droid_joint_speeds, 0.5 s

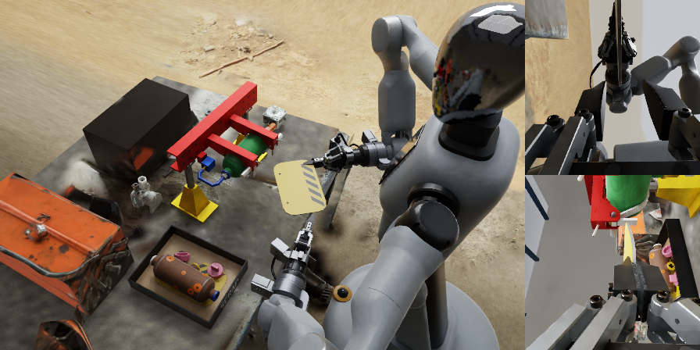R joints 32 50 -141 127 -166 38 -87, 364 -74 213, 76 64 -2, -2 -1 -100, 3. L joints 136 9 -49 -115 -123 19 54, 257 112 216, 18 -98 0, 0 0 100, 35. Camera 40 778 1189, 32 -58 -75, -87 -49 1

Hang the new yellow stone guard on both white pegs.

[0.01, 0.00, 0.00, 0.00, 0.00, 0.00, 0.01, 1.00, 0.23, 0.34, -0.11, -0.10, -0.26, -0.33, -0.08, 0.66]
